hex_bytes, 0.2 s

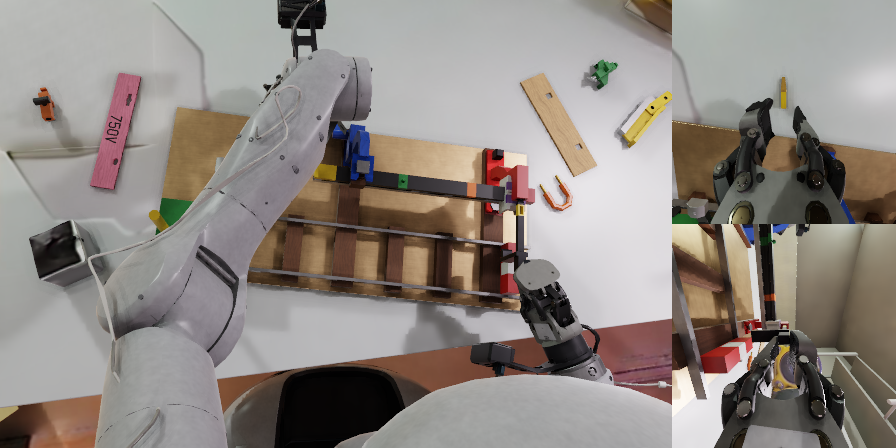R 379 749 128, -42 -1 91, 2 -100 0, 14. L 63 815 436, -4 87 50, 100 0 8, 26. Camera 868, 13 96 24, 99 -14 0

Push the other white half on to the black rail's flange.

7E4801834800800800FFF800800800800800800CBC
